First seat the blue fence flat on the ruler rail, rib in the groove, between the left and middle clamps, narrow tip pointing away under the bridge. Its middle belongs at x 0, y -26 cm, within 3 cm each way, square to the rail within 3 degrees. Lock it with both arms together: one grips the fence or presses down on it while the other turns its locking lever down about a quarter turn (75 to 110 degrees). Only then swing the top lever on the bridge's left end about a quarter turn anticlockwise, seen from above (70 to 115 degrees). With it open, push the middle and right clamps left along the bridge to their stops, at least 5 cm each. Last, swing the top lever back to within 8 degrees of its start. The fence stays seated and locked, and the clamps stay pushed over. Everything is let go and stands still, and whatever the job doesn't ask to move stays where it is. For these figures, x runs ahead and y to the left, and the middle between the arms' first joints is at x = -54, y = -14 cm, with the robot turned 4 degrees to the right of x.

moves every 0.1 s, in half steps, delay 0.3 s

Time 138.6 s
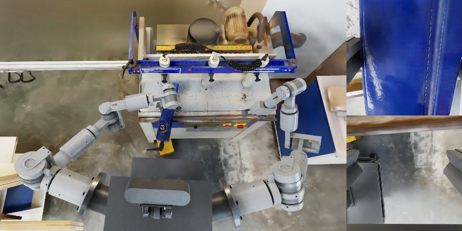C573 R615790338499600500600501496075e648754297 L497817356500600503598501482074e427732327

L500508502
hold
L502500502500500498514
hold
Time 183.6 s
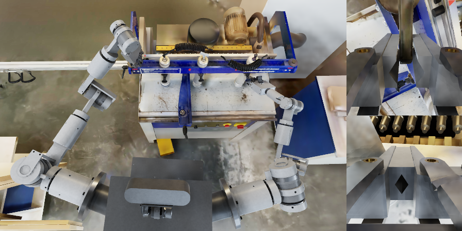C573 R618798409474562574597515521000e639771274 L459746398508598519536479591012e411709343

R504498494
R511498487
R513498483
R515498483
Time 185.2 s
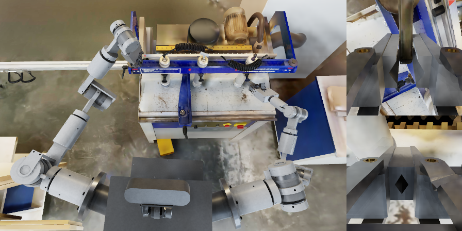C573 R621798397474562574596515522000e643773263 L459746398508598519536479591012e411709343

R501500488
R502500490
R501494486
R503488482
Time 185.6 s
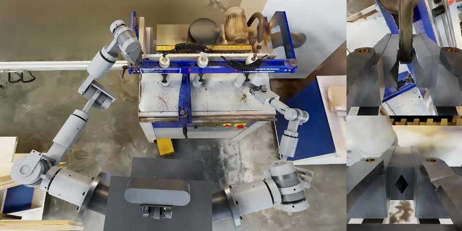C573 R622797394474562574596515522000e644773260 L459746398508598519536479591012e411709343

R505484484
R503482486
R502490492
hold
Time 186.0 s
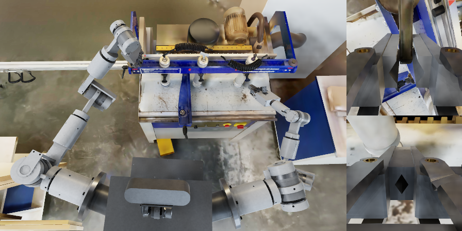C573 R622796391474562574596516522000e644773258 L459746398508598519536479591012e411709343

hold
hold
R502498494 L496500494500516502490
R501496488 L491500488502530506490
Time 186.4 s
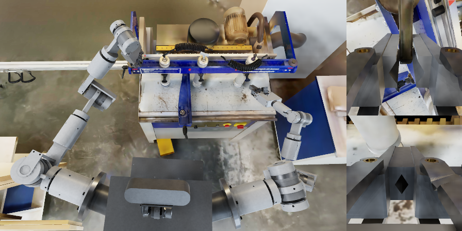C573 R622794390474562574596515522000e646772257 L459746398508598519536479591012e410709343

R503496486 L491500486502534508490
R503496486 L491500486502534506490
R503498486 L489500488504534506490
R503498486 L487502489504534508490
R503496486 L489502488502534508490
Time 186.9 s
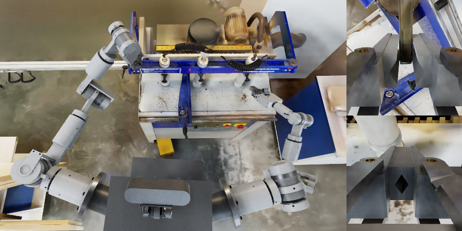C573 R623793388474562574596516521000e646772255 L457746395508598518556480581012e408710343

R501496486 L490500490502534506490
R501496484 L488500491502534506490
R503496484 L486500493502534508490
R503496486 L486500493504534508490
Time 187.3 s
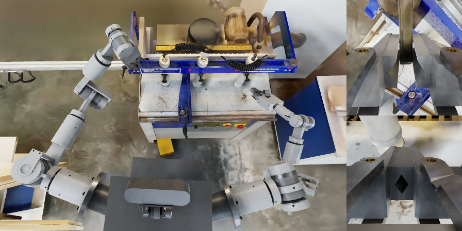C573 R623792385474562574596516521000e647772252 L455747393508598519576482563012e405711344

R503498486 L486500493504534506490
R503498486 L484500495502534506490
R503496486 L486500497502534506490
R503494486500500500514 L486502497502534506490
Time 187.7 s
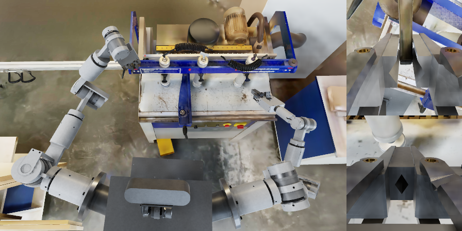C573 R624791381474562574596516521000e648771250 L452747391508598519590485540012e401712345

R503494486500500500505 L484500497502534508490
R501496486500500500505 L484500499504534508490
R501494486 L484500501504534506490
R501492486498500500506 L484500501502534506490
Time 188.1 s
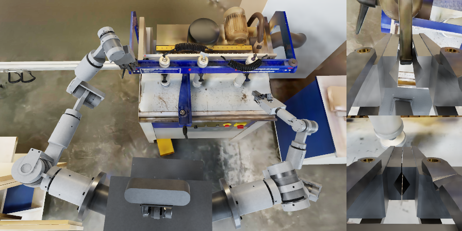C573 R624790378474562574596516522004e649771247 L449747390508598518598489514011e396712345

R501492488498500500506 L484500501502532508490
R504492490500500500506 L484500503502532508490
R503492488500500500505 L484500505502534506490
R502490490500500500507 L486500505504534506490
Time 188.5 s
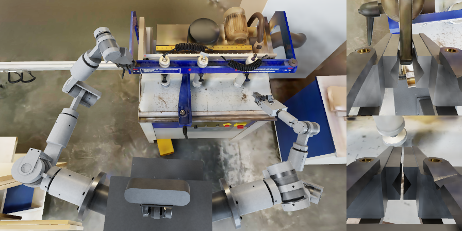C573 R625789375473563573596516521003e650770245 L445747390508598519599494487011e392711346

R502488492500500500506 L486500505504534506490
R502488492500500500509 L490500502500518504490
R502488492500500500506
R502486492500500500510 L500500500500500500525
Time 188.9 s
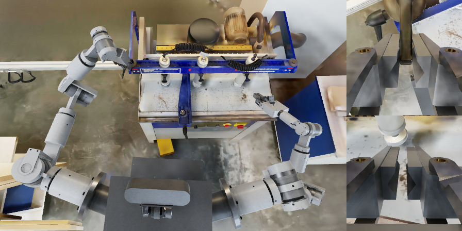C573 R625787373473562573596516522008e651769244 L442747391508598519592500462011e388711346

R502486494500500500507 L500500500500500500525
R500486496500500500511 L500500500500500500521
R500486496500500500507 L500500500500500500505
R500486496500500500510e516488497 L500490500
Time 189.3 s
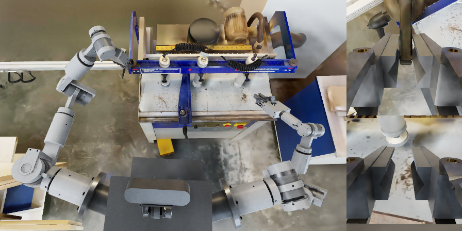C573 R625784371473562573596516522018e653769243 L441747391508598519590500457022e387710346

R502484496500500500507e518488497 L500480500
R502486496500500500511 L500476500
R500486496500500500508 L500476500
R500486496500500500511 L502476502
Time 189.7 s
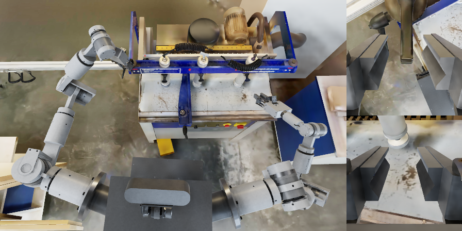C573 R625781371473562573596516522029e655767243 L441746392508598519590501457034e387709347

R500484496500500500508 L502476502
R500484496500500500511 L500476500500500500505
R502486498500500500507 L502476502500500500505
R502486498500500500511 L502476504500498500508
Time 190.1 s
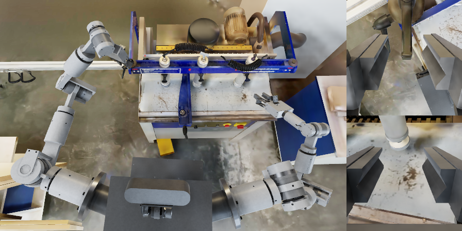C573 R625778370473563573596516522041e657766244 L441741392508598519590501457034e388705347

R500484496500500500508 L502476502500498500505
R500484496500500500511e516486497 L502476502502500500508
R500484498500500500508e518486497 L502476502502500500506
R500486496500500500511 L502476502500500500508
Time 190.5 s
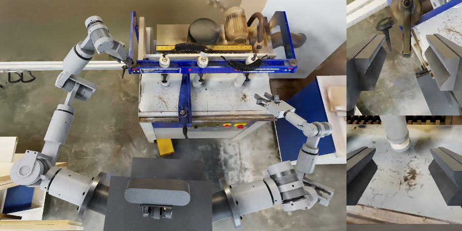C573 R626775369473563573596516522053e658764245 L441736392508598519591501458040e390701348

R500486496500500500508 L502476504500500498506
R502486496500500500511 L502476504500500498508
R502484496500500500508 L502476502500498500506
R500492498500500500505 L502486502
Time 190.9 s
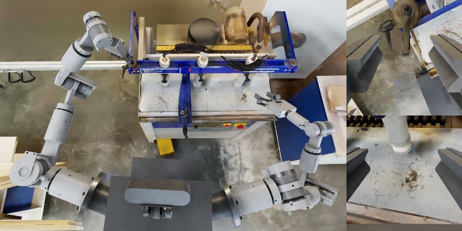C573 R625772368473562573596516522063e661762245 L442731393508598519591501458047e391698348

L502496500
hold
hold
hold
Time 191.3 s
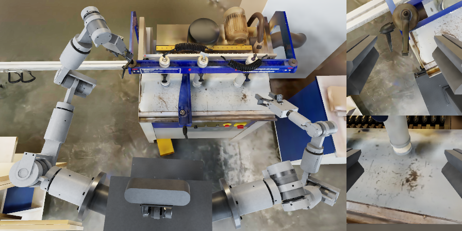C573 R626769367473563573596516522073e662761246 L442726393508598519591500459053e392694348

hold
hold
hold
hold
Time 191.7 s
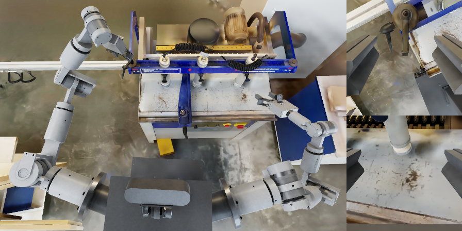C573 R626769367473563573596516522073e662761246 L442727393508598519591500459053e392694348

hold
hold
hold
hold
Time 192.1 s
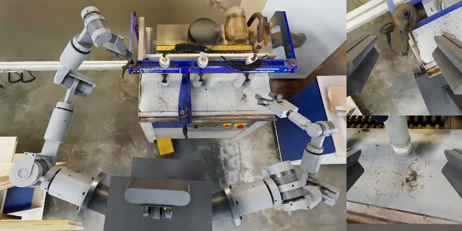C573 R626769367473563573596516522073e662761246 L442727393508598519591500459053e392694348

hold
